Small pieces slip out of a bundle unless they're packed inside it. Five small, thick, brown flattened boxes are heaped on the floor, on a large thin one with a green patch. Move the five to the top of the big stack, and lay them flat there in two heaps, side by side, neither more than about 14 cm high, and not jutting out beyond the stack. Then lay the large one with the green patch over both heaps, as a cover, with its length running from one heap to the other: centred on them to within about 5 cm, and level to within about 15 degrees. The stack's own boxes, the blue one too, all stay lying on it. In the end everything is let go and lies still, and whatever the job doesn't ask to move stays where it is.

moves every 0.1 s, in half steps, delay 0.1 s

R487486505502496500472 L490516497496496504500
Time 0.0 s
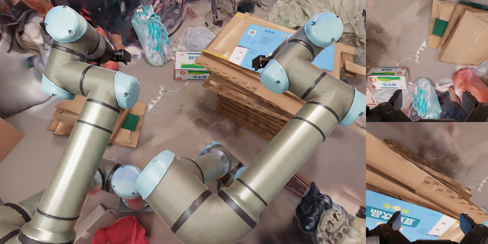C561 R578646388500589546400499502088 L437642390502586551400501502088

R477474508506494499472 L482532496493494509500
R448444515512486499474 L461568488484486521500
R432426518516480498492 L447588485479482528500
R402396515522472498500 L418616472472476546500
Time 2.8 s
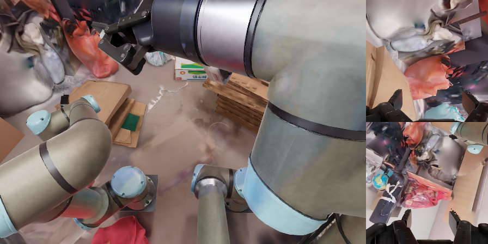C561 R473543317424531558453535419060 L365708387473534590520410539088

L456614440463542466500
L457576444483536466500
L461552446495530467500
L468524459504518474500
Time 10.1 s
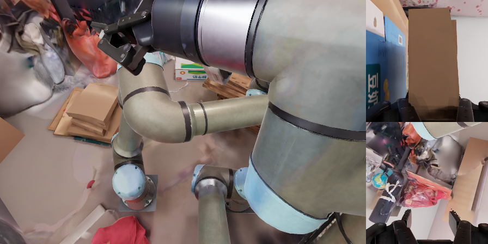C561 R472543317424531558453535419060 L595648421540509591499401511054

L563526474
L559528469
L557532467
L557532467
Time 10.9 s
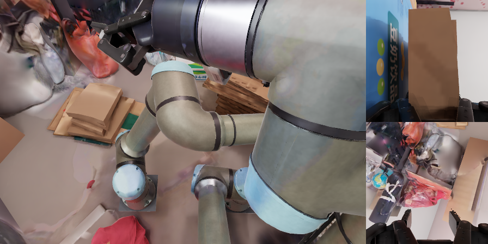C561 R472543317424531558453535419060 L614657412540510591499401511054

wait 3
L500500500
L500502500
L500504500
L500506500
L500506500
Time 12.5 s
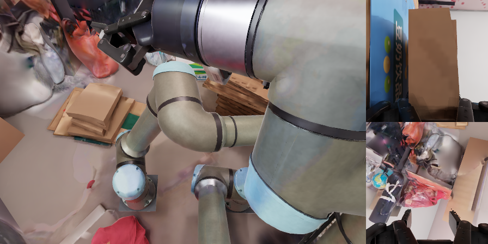C561 R472543317424531558453535419060 L615660412540509591499401511054

L502508500
L500506500
L500508500
L500508500
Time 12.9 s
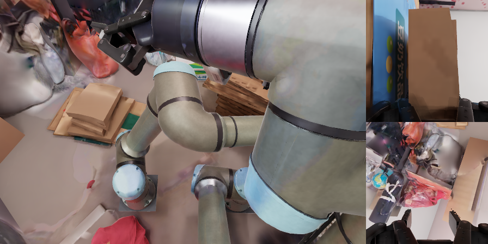C561 R472543317424531558453535419060 L615660412540509591499401511054

L502508500
L502508500
L500508500
L500500500
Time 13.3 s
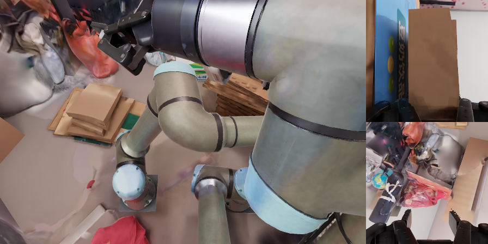C561 R472543317424531558453535419060 L615661412540509591499401511054

hold
L500498498
hold
hold
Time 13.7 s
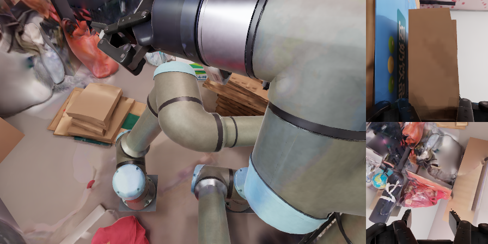C561 R472543317424531558453535419060 L615661412540509591499401511054

L502498500
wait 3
L500500500
L500498500
hold
L502496502
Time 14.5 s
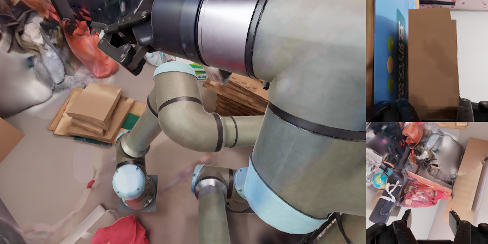C561 R472543317424531558453535419060 L615661412540510591499401511054

L502496502
hold
hold
L500498502
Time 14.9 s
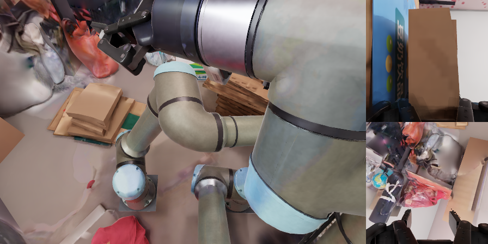C561 R472543317424531558453535419060 L615660412540509591499401511054

L500496502500500500514
L500496502
L500496502498500500513
L502496504496500500508
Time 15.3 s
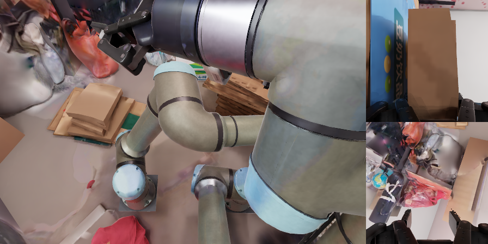C561 R472543317424531558453535419060 L615660412540509591499401511063

L502502504487500507504
L503504508479500510505
L500506502473500513510
L498508496471500511506
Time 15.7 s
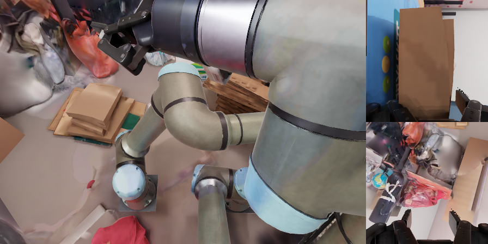C561 R472543317424531558453535419060 L615660413539520590503402520072

L487506469481500508506
L477504450492500503500
L469494429
L469480429
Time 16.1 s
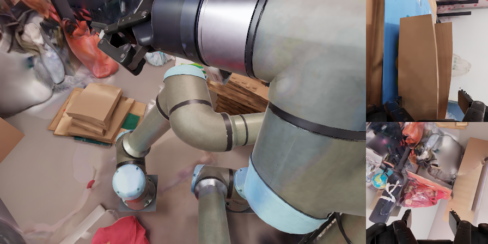C561 R472543317424531558453535419060 L613661407538531587508405530078

L475478441
L480482456
L490490479
L495494489
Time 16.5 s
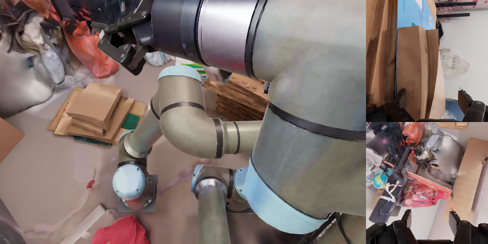C561 R472543317424531558453535419060 L609658397538531587508405530078

hold
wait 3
L486498501
L474498502
L437498504
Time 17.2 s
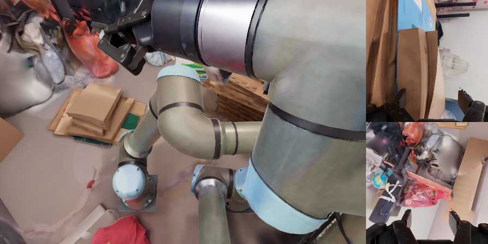C561 R472543317424531558453535419060 L607657396538531587508405530078

L411496506
L373494508504500500493
L357494508504500500493
L342494509504500500489
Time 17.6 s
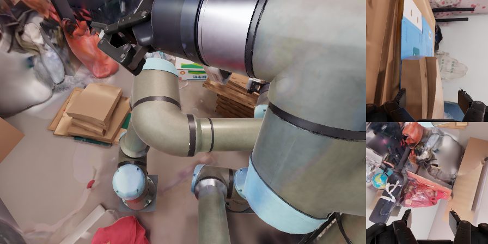C561 R472543317424531558453535419060 L589657397538530587508405529074

L342494509504500500495
L342496509504500500492
L342496509
L342494509504500500493
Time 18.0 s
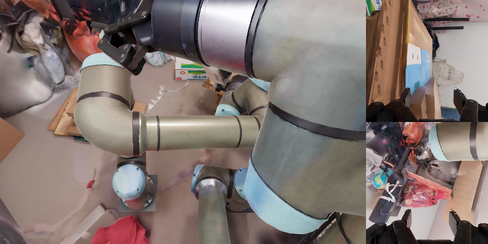C561 R472543317424531558453535419060 L560656399538528588508404527065

L342494509
L341498507504500502493
L343502507
L343508507502500502492
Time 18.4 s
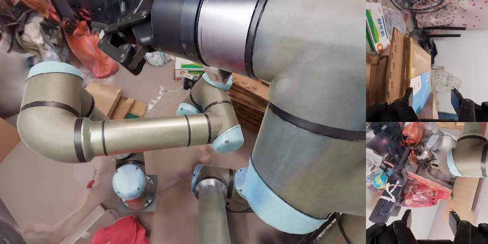C561 R472543317424531558453535419060 L531655401538526589508403525057

L343510507500500502500
L343516505498500502495
L343520505496498504500
L347528504
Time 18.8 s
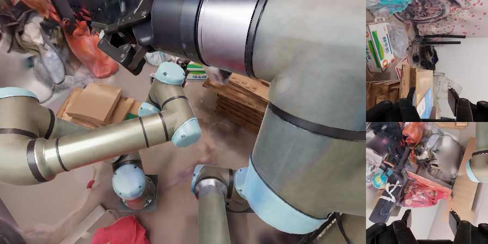C561 R472543317424531558453535419060 L502656402537527589509404525051

L351530504496498504500
L363532503494500503500
L373532502494500503500
L381534501494500503500
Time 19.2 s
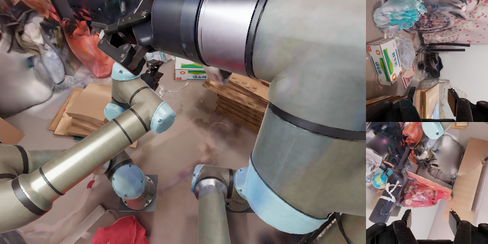C561 R472543317424531558453535419060 L475661402536530588511405528050

L385536501494498503500
L385536503492498503500
L383536503492498503500
L373538504492500503500
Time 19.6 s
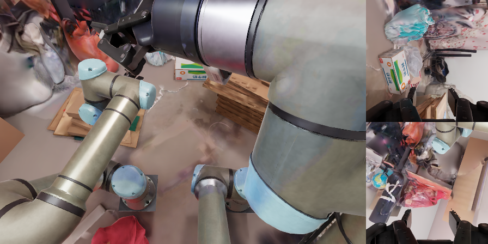C561 R472543317424531558453535419060 L454668403535535587513406532050

L367540503492500503500
L355544502492498503500
L351546502492498503500
L350556498487498505500
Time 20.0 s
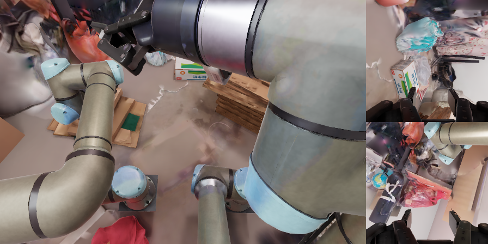C561 R472543317424531558453535419060 L429675403533540585515408537050

L354564496484498504500
L360578491479496506500
L365586487477496506500
L375598482473496508500
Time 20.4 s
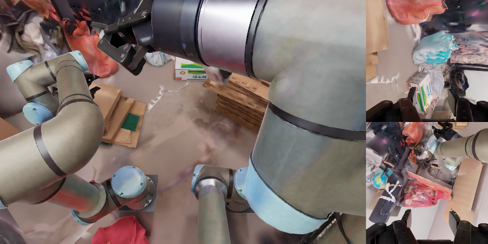C561 R472543317424531558453535419060 L402687402530550581517413547050

L379606481469496509500
L390618475465494511500
L396624472463494511500
L405628469461494510500
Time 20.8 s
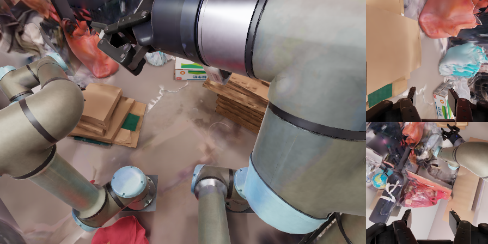C561 R472543317424531558453535419060 L381706398524567570520426564050

L407628469461494510500
L418614472465494511500
L428600475469494509500
L451568483479496506500
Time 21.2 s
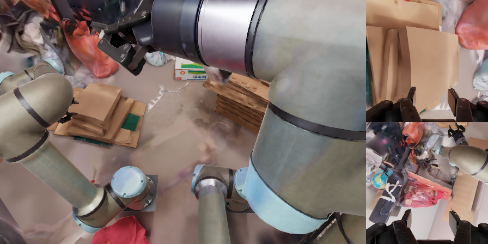C561 R472543317424531558453535419060 L364728393517583553522444580050

L467548487486498503500
L489520493
L494510495
hold
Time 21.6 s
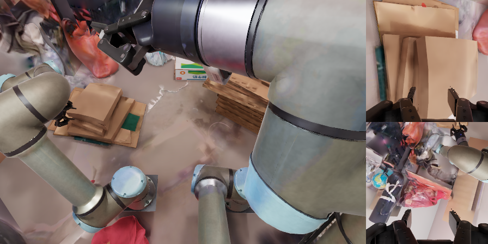C561 R472543317424531558453535419060 L359735391514587546522451585050

hold
L502512504
L503520510
L506546525
L511564533
L513572537
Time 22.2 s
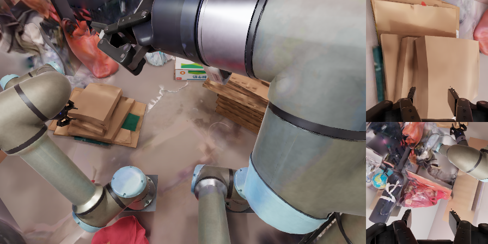C561 R472543317424531558453535419060 L359740394514587547522451585050

L513566533
L509556527
L508550525
L506538519
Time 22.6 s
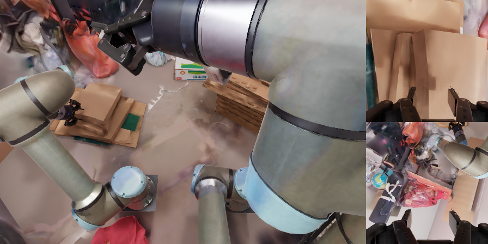C561 R472543317424531558453535419060 L361751400514587546522451585050

L504532516
L503518508500500500460
L502510504500500500460
L502502500500500500460
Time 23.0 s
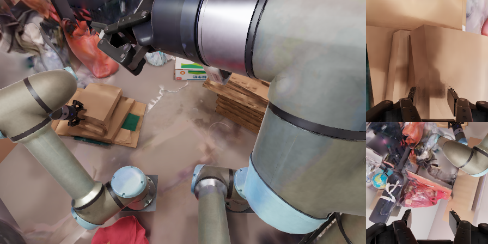C561 R472543317424531558453535419060 L362756402514587546522451585041

L502502500500500500467
L502502500500500500468
L500502500500500500469
L500490500496500502469
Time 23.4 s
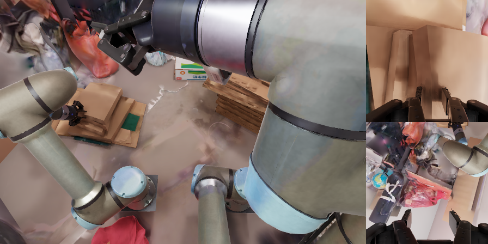C561 R472543317424531558453535419060 L362756402514587546522451585031

L500480498492500501490
L497470488490500503490
L492468477492500503490
L485476448
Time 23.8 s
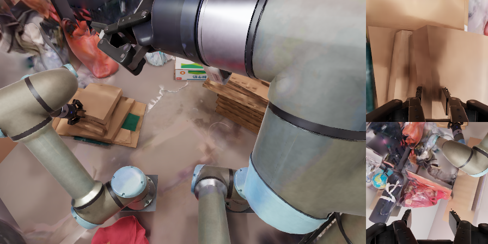C561 R472543317424531558453535419060 L362753401513590542522456587031

L479484424
L481490428502500498490
L485492450
L492496477
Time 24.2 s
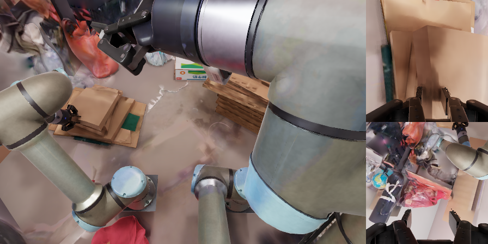C561 R472543317424531558453535419060 L359750390513590542523457587030

L497496490
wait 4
L500500500
L500502500
L500504500
L500504500
L500506500
L500506500
L500508500500500500514
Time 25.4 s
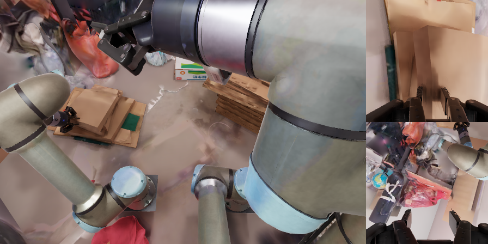C561 R472543317424531558453535419060 L358750388513590542523456587029

L500510500
L500512500502500500517
L500512500502500500511
L500510500510500497506
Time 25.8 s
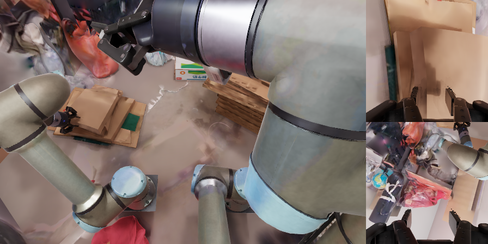C561 R472543317424531558453535419060 L358751388513590542523456587044

L498510498515500495500
L498512498531500491509
L498516498541500488506
L498518496554500485512
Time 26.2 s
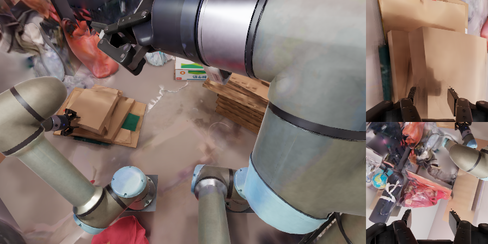C561 R472543317424531558453535419060 L358753388516583554521444580052

L499518494556500483507
L500514498549500487509
L502512502539500488500
L506510519537500489500
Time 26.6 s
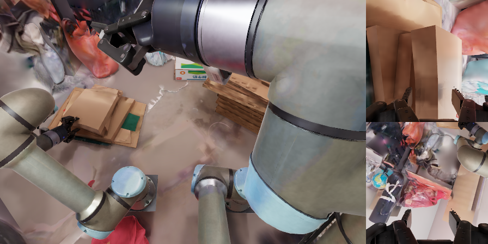C561 R472543317424531558453535419060 L358755388523559578515419557063

L508510527544500486500
L509508531546500486500
L509508529544498486500
L508506521531498491500
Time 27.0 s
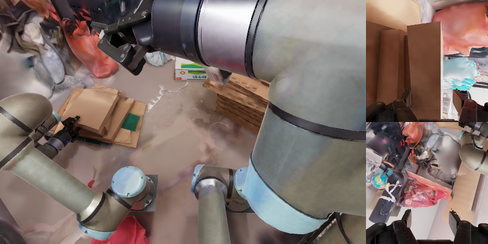C561 R472543317424531558453535419060 L359756393526534590508406533064

L507506515521500494500
L503504506508500497460
L504504504504500498460
L502502500500500500460
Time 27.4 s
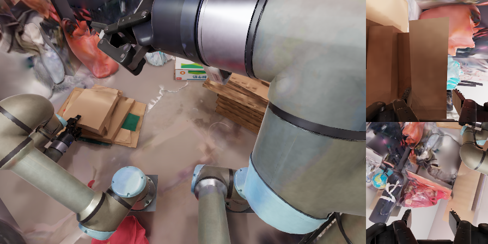C561 R472543317424531558453535419060 L360757395527521594504402521055

L500500502500500500460
L498500502500500500460
L498500502500500500461
L500500500500500502461
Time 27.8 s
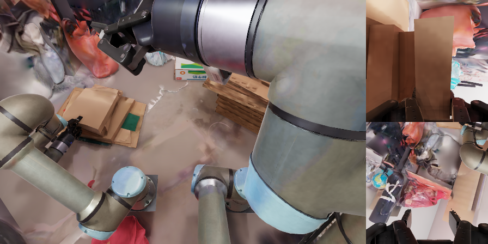C561 R472543317424531558453535419060 L360757395527521594504402521039

hold
hold
hold
hold
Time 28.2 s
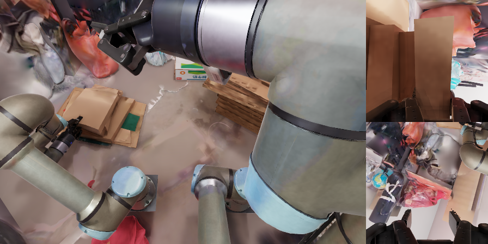C561 R472543317424531558453535419060 L360757395526522594504402521039

L500488500
L500476500
L500446500
L502426500
L516406504
